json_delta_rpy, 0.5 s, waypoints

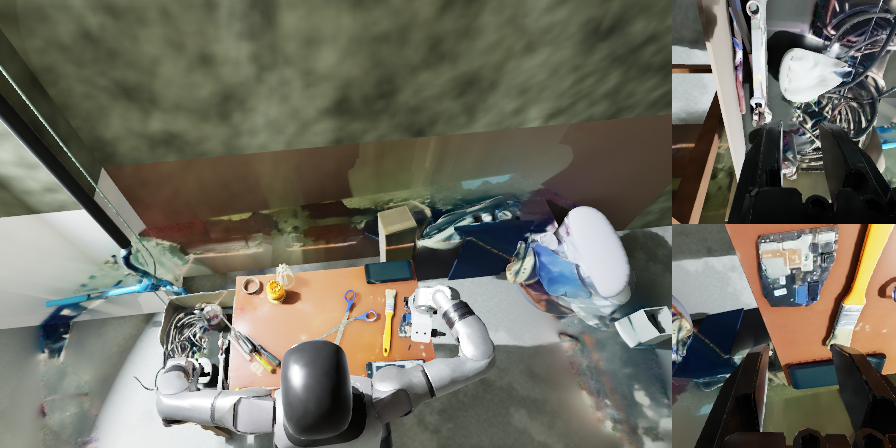R 252 -262 100, 25 -4 -97, 20 98 1, 38. L 193 372 -63, 24 10 -97, -5 100 9, 22. Camera -158 -28 1165, 56 -3 -83, -10 -100 -2

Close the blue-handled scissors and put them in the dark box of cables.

{"right": {"rotation": {"roll": 0.0, "pitch": 0.0, "yaw": -0.1}, "grip": 0.48}, "left": {"position": {"x": 10.8, "y": -52.0, "z": 124.5}, "rotation": {"roll": -8.7, "pitch": 3.9, "yaw": -0.4}, "grip": 0.43}}
